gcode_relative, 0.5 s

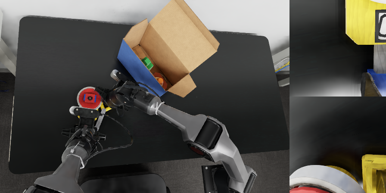R 347 115 17, 14 24 -96, -54 -80 -28, 0. L 239 201 21, 24 -5 -97, -23 -97 -1, 27. Camera 163 197 850, 22 -27 -94, -12 -96 25

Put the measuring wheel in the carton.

T1 G91 G1 X-25.3 Y-28.8 Z68.5 A1.3 B-0.4 C1.8 S13.0
T2 G91 G1 X-0.4 Y0.1 Z0.0 A0.0 B0.0 C0.0 S0.0
